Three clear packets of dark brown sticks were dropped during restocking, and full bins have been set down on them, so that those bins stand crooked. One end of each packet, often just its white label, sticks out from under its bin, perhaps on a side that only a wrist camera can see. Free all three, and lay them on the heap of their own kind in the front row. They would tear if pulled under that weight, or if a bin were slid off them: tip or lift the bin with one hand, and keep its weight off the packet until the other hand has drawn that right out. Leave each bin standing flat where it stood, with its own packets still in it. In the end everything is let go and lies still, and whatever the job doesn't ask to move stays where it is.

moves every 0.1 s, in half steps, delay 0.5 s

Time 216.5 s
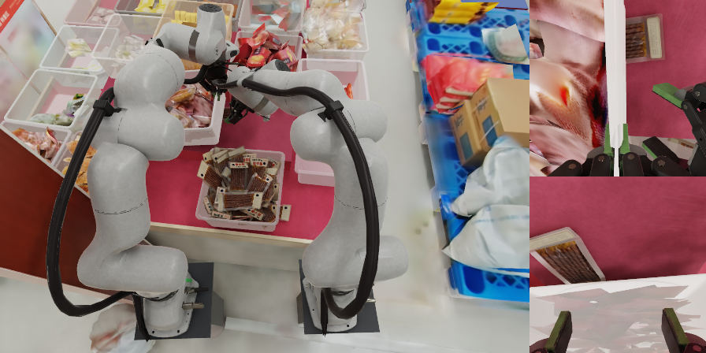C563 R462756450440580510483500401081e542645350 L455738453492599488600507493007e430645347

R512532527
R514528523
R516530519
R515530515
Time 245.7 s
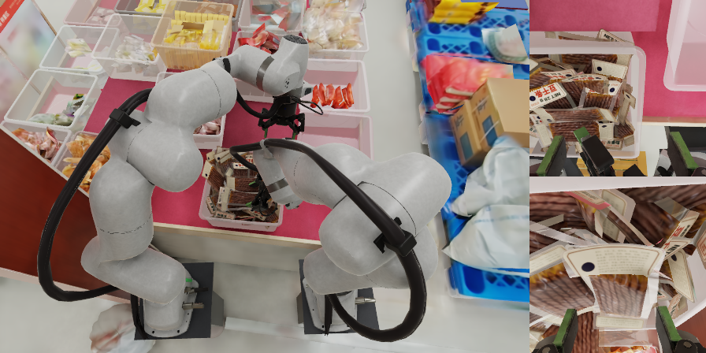C563 R486758359439579508487501401072e548615291 L513731400490595471599507489091e446633330

hold
hold
hold
hold
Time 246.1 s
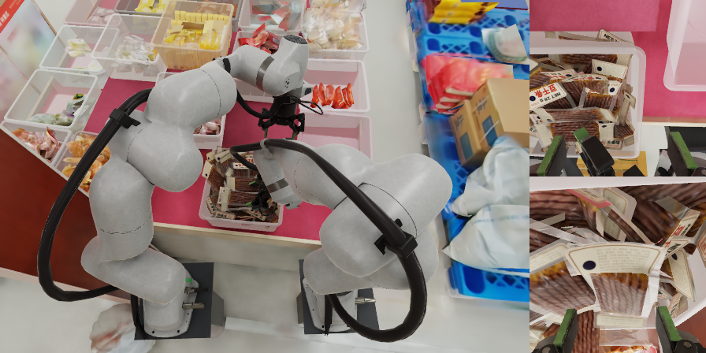C563 R487758359439579508487501401072e549615290 L513731400490595471599507489091e446633330

R504468500
R508440499
R514396497498500500519
R519362494500500502519
R519362490500500502516
R521374486502502502506
R521420484
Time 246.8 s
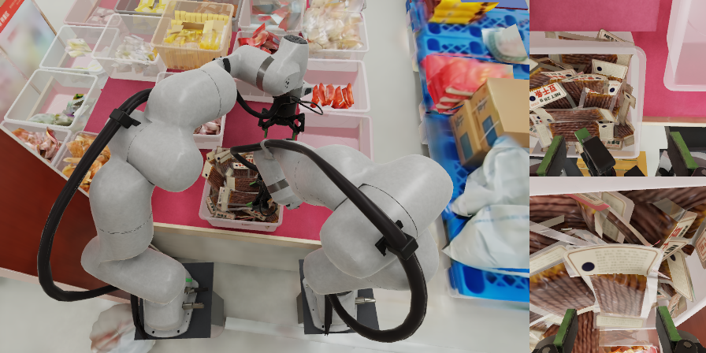C563 R487756359439579508487500401072e550616286 L513731400490595471599508489091e446633330

R519458486
R517488489
R512502495
R508504499494498498500
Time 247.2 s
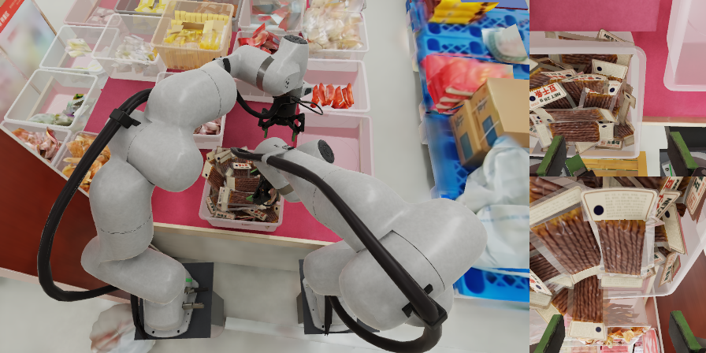C563 R487738360439579508487500401091e557618268 L513731400490595471599508489091e446633330

R506504500494498498500
R504502502
hold
R498498504
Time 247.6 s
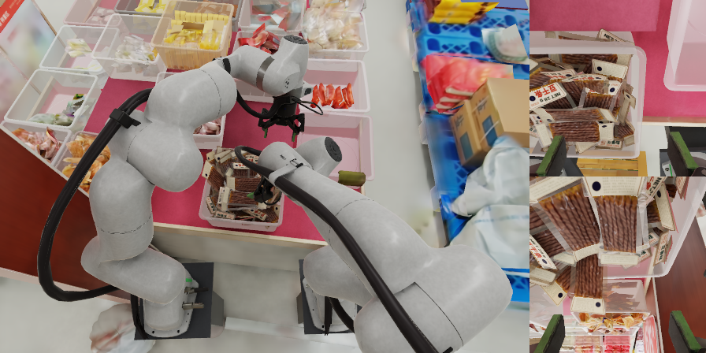C563 R489732358438578511486502401091e560622256 L513731400490595471599508489091e446633330

R496498504
R494498503
R496498504
R496500504
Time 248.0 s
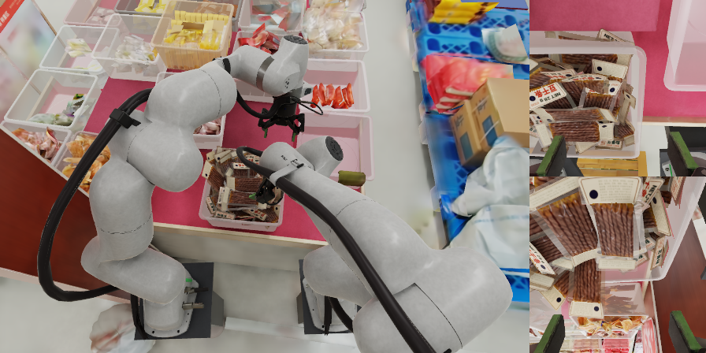C563 R490733358439579509487500401091e560622256 L513731400490595471599508489091e446633330

hold
hold
hold
hold
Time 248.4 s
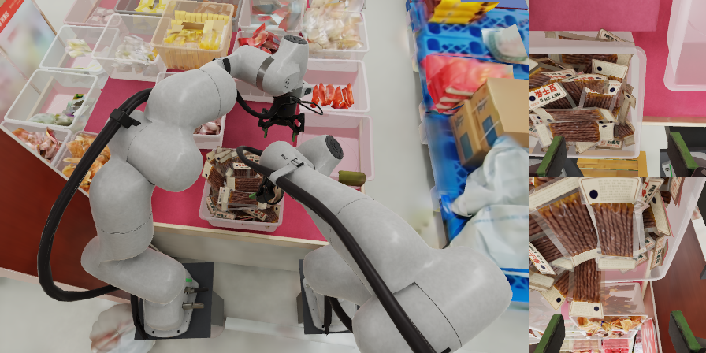C563 R490733358439579508487500401091e560622256 L513731400490595471599508489091e446633330

hold
hold
hold
hold
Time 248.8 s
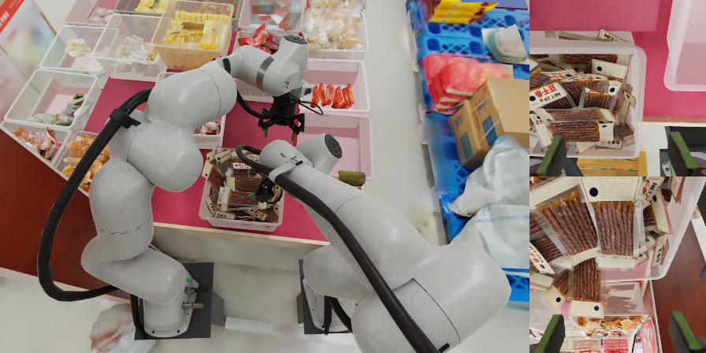C563 R490733358439579508487499401091e560621257 L513731400490595471599508489091e446633330

hold
hold
hold
hold
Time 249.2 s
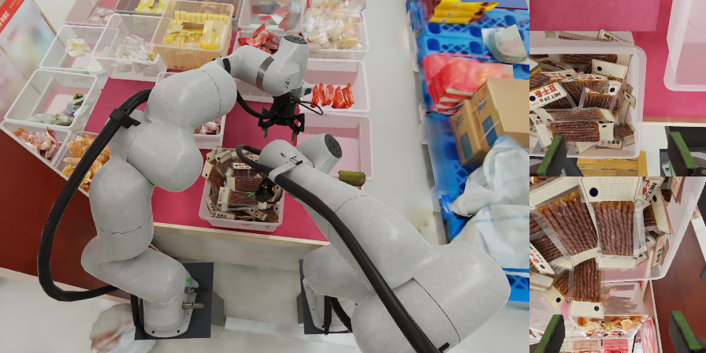C563 R490733358439579508487499401091e560621257 L513731400490595471599508489091e446633330

hold
hold
hold
hold
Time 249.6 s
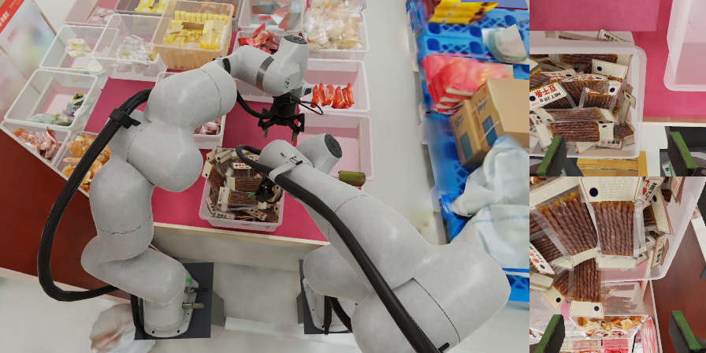C563 R490733358439579508487499401091e560621257 L513731400490595471599508489091e446633330

done
